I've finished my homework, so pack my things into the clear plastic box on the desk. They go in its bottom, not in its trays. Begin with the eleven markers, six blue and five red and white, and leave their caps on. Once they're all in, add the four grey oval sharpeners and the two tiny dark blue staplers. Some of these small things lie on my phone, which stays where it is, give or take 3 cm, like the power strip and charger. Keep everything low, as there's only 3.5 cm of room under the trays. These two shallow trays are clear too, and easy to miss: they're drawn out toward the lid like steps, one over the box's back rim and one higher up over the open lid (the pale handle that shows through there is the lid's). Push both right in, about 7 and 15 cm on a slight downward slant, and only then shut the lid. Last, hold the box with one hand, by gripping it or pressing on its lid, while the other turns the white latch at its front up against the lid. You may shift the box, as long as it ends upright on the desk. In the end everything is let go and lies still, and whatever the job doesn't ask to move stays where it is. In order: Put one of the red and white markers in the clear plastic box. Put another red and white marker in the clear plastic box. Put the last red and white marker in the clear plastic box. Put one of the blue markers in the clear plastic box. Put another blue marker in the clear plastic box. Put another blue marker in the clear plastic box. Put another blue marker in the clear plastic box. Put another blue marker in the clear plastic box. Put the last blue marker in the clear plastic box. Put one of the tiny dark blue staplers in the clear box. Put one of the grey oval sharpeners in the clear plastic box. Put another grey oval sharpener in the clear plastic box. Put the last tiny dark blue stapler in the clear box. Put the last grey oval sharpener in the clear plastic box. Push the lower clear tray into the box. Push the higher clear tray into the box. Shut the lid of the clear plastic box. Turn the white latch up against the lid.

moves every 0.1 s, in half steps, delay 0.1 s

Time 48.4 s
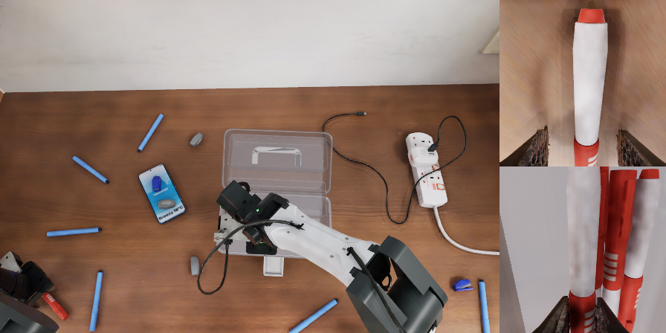C563 R503713311501598518503482598015 L374718277503600498564500577044

R516506497
R504496506
R498492506
R498492504
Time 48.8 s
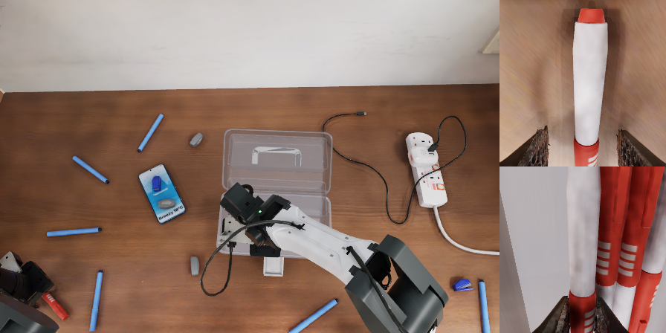C563 R505715310503599516503483599015 L374718277503600498564500577044

R496492504
R496494504
R496494504
R496494504
R496494504
R496494504
R496494504
R496494502
R496494502
R496494502
R496494502
R496494502
R496494502
R496494502500500500514 L500500500500500500460
R498496502500500500509 L500500500500500500460
R504470496500500500506 L506466502500500500480
R511448487 L510432501500500500486
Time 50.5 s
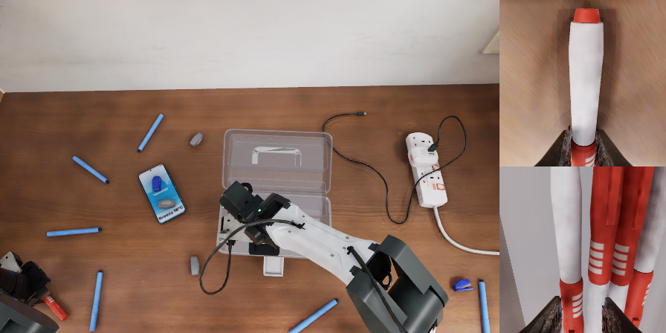C563 R505714310503598517503483598024 L375718277503600498564500577015

R513402485 L551412517504530504486
R509370487504500506500 L578398542513560511486
R547382478505518510500 L619414552515586513490
R588412465501536514500 L647442546510598507490
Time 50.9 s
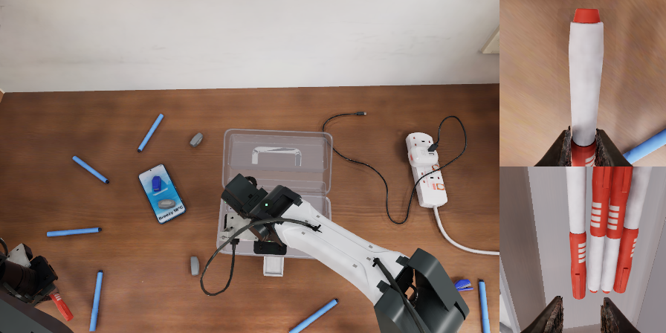C563 R508701307505599515503484599023 L383710278506600496572499570015

R636468453495556512506 L658464540506600504490
R659514442487566511506 L658466540506600502490
R663540432481570511506 L656466540508600502490
R657542432481572513500 L656466540510598501490
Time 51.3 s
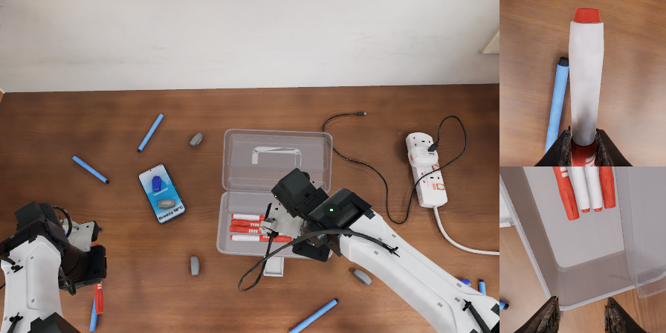C563 R531688302503598518531482593029 L415702286502600496599499516015

R651536434483572517500 L660466540508598502490
R647536434485570517500 L660466538508596500490
R645538432485568515505 L660466540508594500490
R643540431483564515505 L659460548512592499490
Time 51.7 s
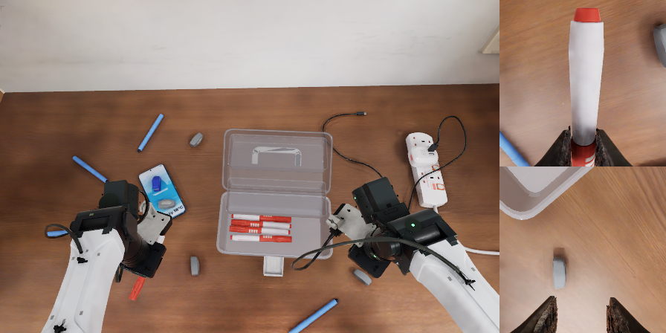C563 R560691293503599514568488572032 L444699291499600496592499460015

R643540431481562515505 L661458554512592499490
R639540431483558517500 L661462550508592500490
R635540431483554517500 L661464550508592500490
R631540433485552517500 L663462552508594500490
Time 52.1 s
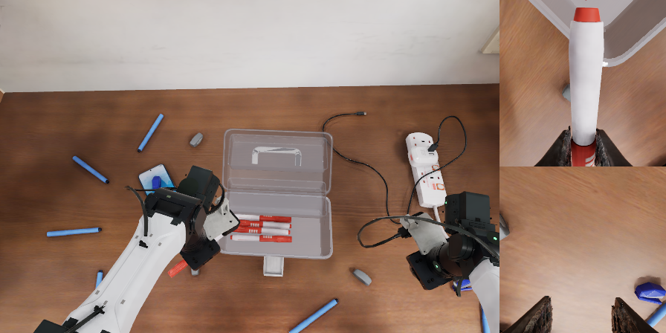C563 R589694284504600508593493536038 L472694297498600499559500419015

R631542437485552517505 L661470550508598502490
R633538445489552517505 L659480548508602502490
R632540461495550512505 L610524538508576500490
R626546467496548508500 L562564531508550500490
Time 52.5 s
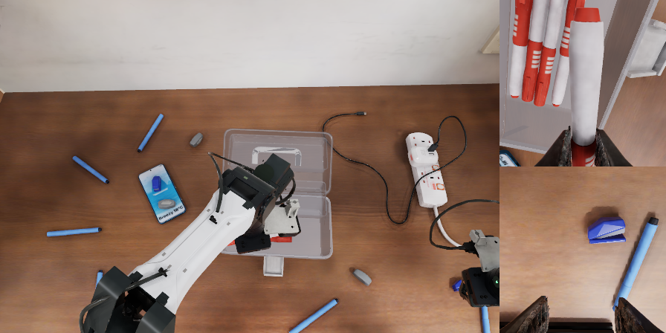C563 R613698272500600500600500500043 L499693301497600501512501401015

R575578480496530508500 L519580521506526500490
R532602490496514508500 L492588508500514504490
R494604492497502510500 L486576503500510504490
R471606481493502516500 L484566505500506502490
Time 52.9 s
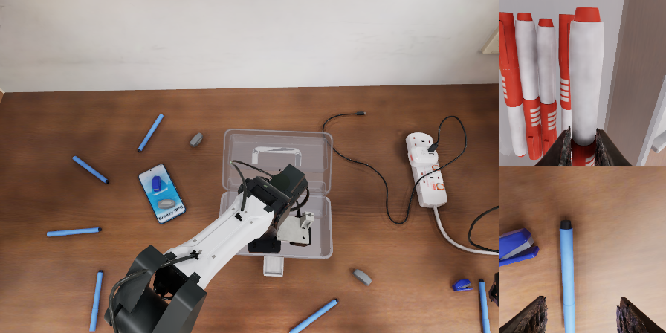C563 R630708271504600502599497484045 L504706303498600503498503400015

R469574482493500516500 L488538509
R469548484493500514500 L490516509
R473532485495500512500 L497502510
R473530485495500512500 L499500512
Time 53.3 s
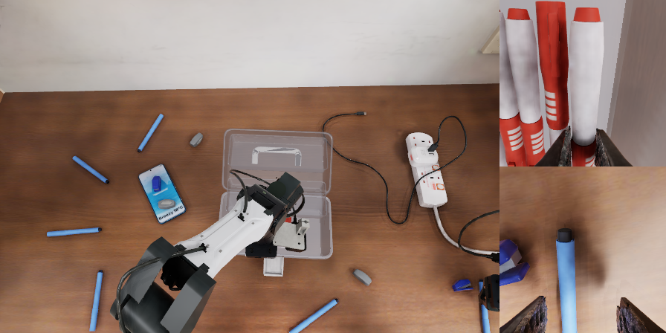C563 R629715271501600501599499483045 L503713303497600502496501400015

R475530485495500512500 L499500512
R475530485495500512500 L499500512
R479524489497500510500 L496500508
R488512495 L498500504
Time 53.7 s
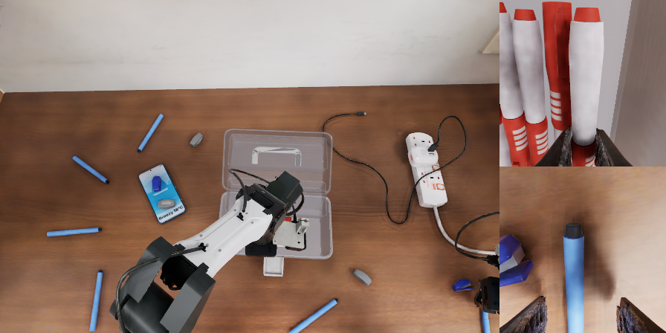C563 R627718269498600499599502484045 L503713304498600503496502400015

R494506500
R496502502
R496502502
hold
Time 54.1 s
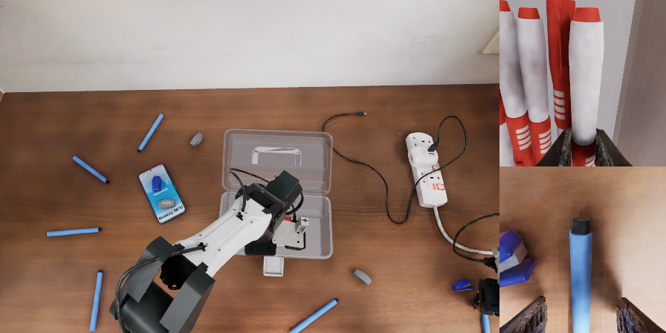C563 R626719269497600498599503483045 L503713304498600503495503400015

hold
hold
hold
hold
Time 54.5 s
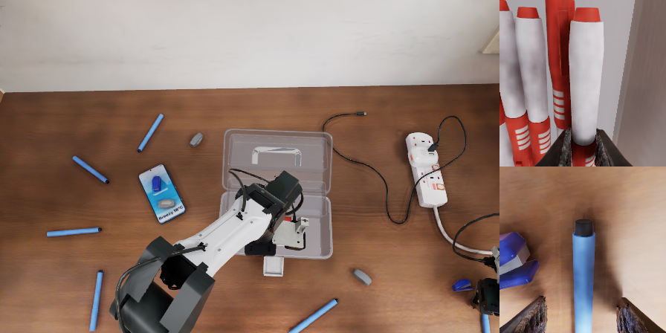C563 R626719269496600499599503483045 L502713304498600503495503400015

L500498500500500500514
L500498500500500500508
L500498500500500500506
hold
hold
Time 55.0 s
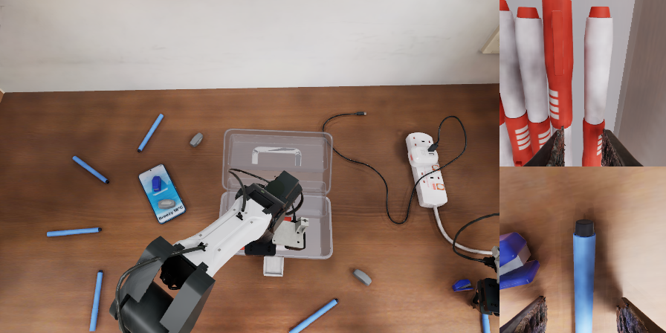C563 R626719269496600499599503483045 L502713304498600503495503400023

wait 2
L504472498
L508444496
L502440492490500499477
L500444492484500495477
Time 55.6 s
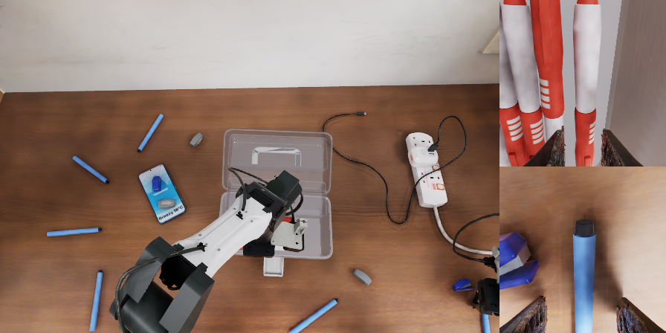C563 R626719269496600499599503483045 L501712303495600500495500400023

L504460496487500491494
L512474503493500488500
L516482503497500490500
L518484501499500490500
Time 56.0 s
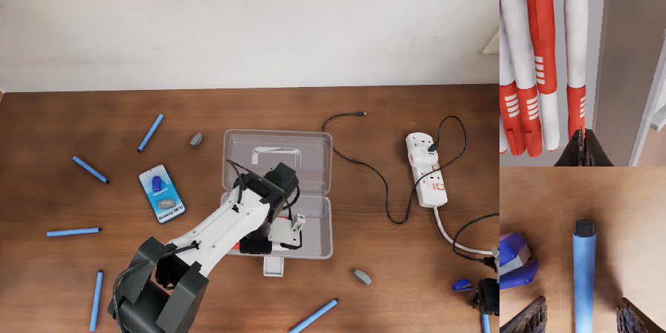C563 R626719269496600499599503483045 L499707301494600493496493400000

L516486501500500492500
L514486501500500492500
L512486503500500494500
L508490502
